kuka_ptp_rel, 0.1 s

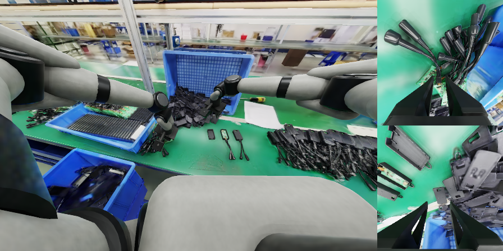R joints -72 31 -74 -86 -22 4 -76, 554 -93 69, 11 -14 -98, 71 70 -2, 47. L joints -87 44 -101 -101 -53 -39 -53, 414 192 24, 18 30 -94, 24 91 34, 26. Torso joints 520. Base. Camera 62 61 482, 70 0 -72, 1 -100 0

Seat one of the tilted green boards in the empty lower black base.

R: PTP_REL {A1 0.19, A2 0.00, A3 0.72, A4 1.21, A5 -0.49, A6 -3.01, A7 0.31}
R: GRIP(48.1)
L: GRIP(25.9)
